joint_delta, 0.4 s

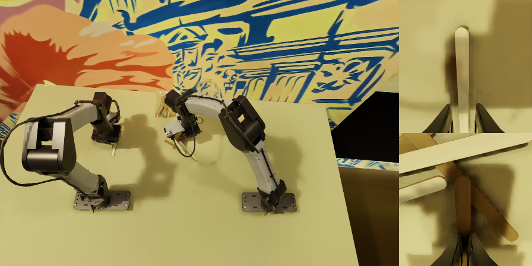R joints 47 129 96 -58 0 -66, 286 -4 14, -1 -2 -100, 92 40 -1, 8. L joints 0 89 46 -47 0 0, 237 311 31, 0 0 -100, 0 -100 0, 21. Camera -192 -32 925, 47 -2 -88, 1 -100 2

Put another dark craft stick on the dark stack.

R485406455494514642498 L500474515497500500501
